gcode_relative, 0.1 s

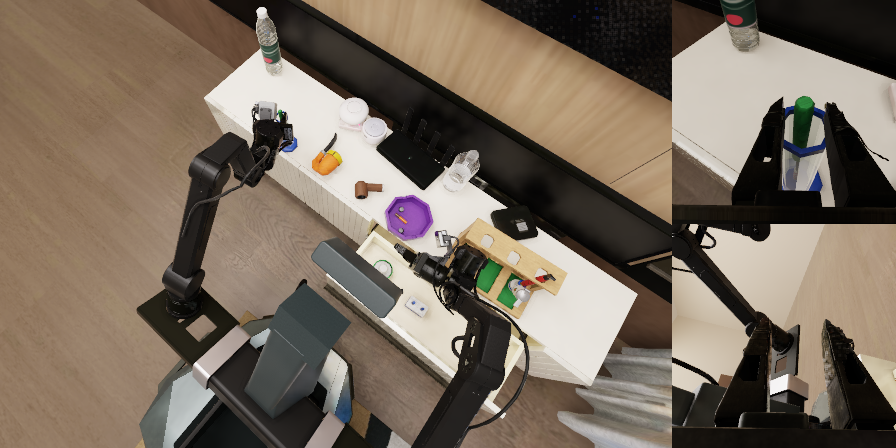R 398 -25 297, -13 99 5, 24 9 -97, 28. L 501 481 314, 83 50 -25, 52 -86 0, 26. Camera 120 -45 1140, 25 21 -94, 64 -77 0

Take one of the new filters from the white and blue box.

T1 G91 G1 X-3.2 Y-8.3 Z-9.5 A-4.5 B-0.7 C-2.1 S28.8
T2 G91 G1 X-10.4 Y-6.7 Z8.0 A0.0 B0.0 C0.0 S27.2
